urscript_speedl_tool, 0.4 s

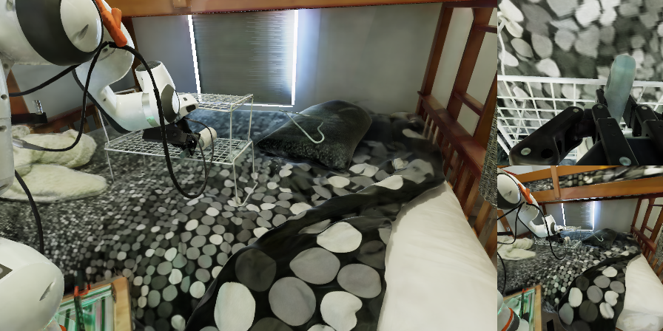R -235 432 908, 11 92 37, -96 0 29, 21. Camera 846, -2 48 88, 100 5 0

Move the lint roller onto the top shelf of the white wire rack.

speedl(in_tool([-0.005, 0.002, -0.012, 0.00, 0.00, 0.00]), a=5)
rq_move(255)
